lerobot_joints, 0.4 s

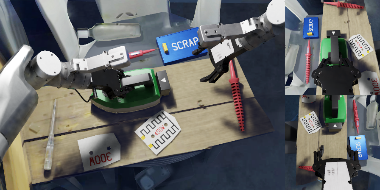R joints 61 46 -63 -70 21 13 76, 488 -173 175, 1 64 -77, 100 0 1, 70. L joints -82 31 107 -68 -58 6 -51, 491 24 151, 0 -73 -68, -100 0 1, 22. Camera 124 68 1119, 32 -7 -95, -22 -97 0
{"right_j1.pos": 61.4, "right_j2.pos": 46.4, "right_j3.pos": -62.8, "right_j4.pos": -70.1, "right_j5.pos": 21.5, "right_j6.pos": 13.0, "right_j7.pos": 75.6, "right_grip.pos": 100, "left_j1.pos": -82.3, "left_j2.pos": 31.4, "left_j3.pos": 106.6, "left_j4.pos": -67.6, "left_j5.pos": -57.7, "left_j6.pos": 6.0, "left_j7.pos": -50.8, "left_grip.pos": 31}

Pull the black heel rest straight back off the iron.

{"right_j1.pos": 61.1, "right_j2.pos": 41.4, "right_j3.pos": -67.3, "right_j4.pos": -68.3, "right_j5.pos": 22.6, "right_j6.pos": 13.6, "right_j7.pos": 70.1, "right_grip.pos": 100, "left_j1.pos": -82.3, "left_j2.pos": 31.3, "left_j3.pos": 106.8, "left_j4.pos": -67.7, "left_j5.pos": -57.7, "left_j6.pos": 6.3, "left_j7.pos": -50.9, "left_grip.pos": 0}
